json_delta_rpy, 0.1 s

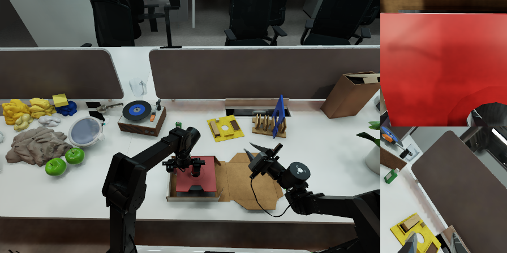R 374 -134 193, 79 61 3, 39 -54 74, 30. L 332 122 66, 0 0 -100, 2 -100 0, 61. Camera -66 76 819, 66 3 -75, 2 -100 -2

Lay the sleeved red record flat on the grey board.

{"right": {"position": {"x": 7.5, "y": -9.4, "z": 1.1}, "rotation": {"roll": 1.6, "pitch": 2.7, "yaw": -3.0}}, "left": {"grip": 0.24}}
